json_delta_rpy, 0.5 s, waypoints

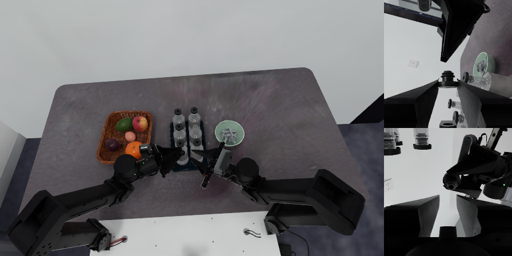R 221 -36 217, 50 86 9, -87 50 -3, 24. L 240 12 208, 39 -92 -1, -23 -8 -97, 28. Camera -93 -15 920, 51 -3 -86, -9 -100 -1

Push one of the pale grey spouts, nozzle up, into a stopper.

{"right": {"position": {"x": 30.4, "y": -83.5, "z": -28.4}, "rotation": {"roll": -33.9, "pitch": -3.2, "yaw": -12.2}}, "left": {"position": {"x": 44.6, "y": -23.9, "z": 0.4}, "rotation": {"roll": 25.4, "pitch": -23.0, "yaw": -2.4}, "grip": 0.00}}
